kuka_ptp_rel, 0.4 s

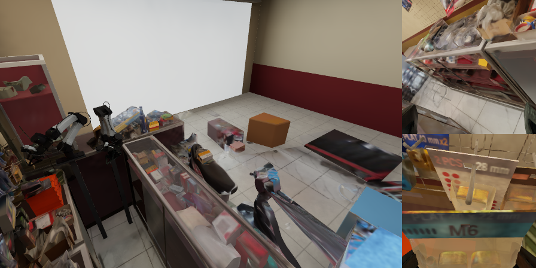R joints -55 34 20 -24 21 14, 86 -379 296, 13 -81 -57, -99 -17 2, 68. L joints 12 100 20 57 52 58, 351 89 246, 72 -65 -24, -64 -48 -61, 89. Camera 1678 -72 1142, -68 53 -50, 62 79 0

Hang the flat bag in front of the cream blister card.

R: PTP_REL {A1 -1.85, A2 2.27, A3 -0.38, A4 3.22, A5 -1.37, A6 -0.38}
R: GRIP(28.0)
L: PTP_REL {A1 0.00, A2 0.18, A3 0.00, A4 0.00, A5 0.00, A6 0.00}
L: GRIP(89.5)
